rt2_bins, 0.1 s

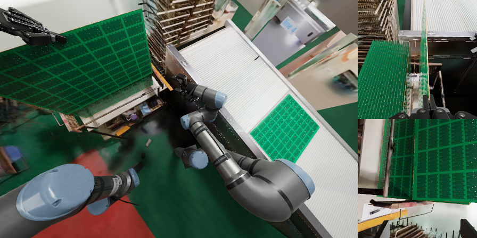R 512 -276 124, 74 50 -45, 41 19 89, 88. L 636 123 345, 20 -71 -67, -95 -31 4, 3. Camera 182 -100 674, 18 -23 -96, -32 -93 16

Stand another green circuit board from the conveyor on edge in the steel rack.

0 128 128 128 128 128 128 1 128 126 126 130 129 128 254
